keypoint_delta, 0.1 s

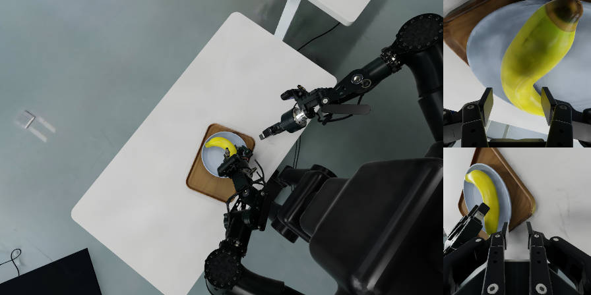R 173 801 147, -53 81 -23, 75 58 32, 28. L 44 845 87, -20 78 59, -73 28 -62, 56. Camera 909, 1 99 12, 100 -1 0

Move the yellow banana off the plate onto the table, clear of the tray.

R500500500503503501497497499 L496518511498502498507501501
